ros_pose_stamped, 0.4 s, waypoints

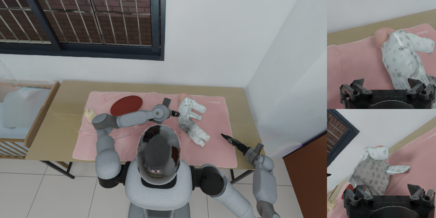R 377 -428 196, 74 61 -30, 25 -65 -72, 86. L 500 -54 271, 58 -26 -77, -35 -93 5, 94. Camera -190 -15 1308, 56 2 -83, 6 -100 2
right_pose: {position: {x: 0.3771, y: -0.4280, z: 0.1957}, orientation: {x: -0.803, y: 0.064, z: -0.426, w: 0.412}}
right_gripper: {position: 0.0861}
left_pose: {position: {x: 0.4998, y: -0.0544, z: 0.2708}, orientation: {x: 0.928, y: -0.161, z: 0.327, w: 0.081}}
left_gripper: {position: 0.0937}

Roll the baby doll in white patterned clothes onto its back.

right_pose: {position: {x: 0.3806, y: -0.4351, z: 0.1928}, orientation: {x: -0.787, y: 0.086, z: -0.413, w: 0.451}}
right_gripper: {position: 0.0794}
left_pose: {position: {x: 0.5197, y: -0.1393, z: 0.2598}, orientation: {x: 0.935, y: -0.164, z: 0.304, w: 0.082}}
left_gripper: {position: 0.0910}
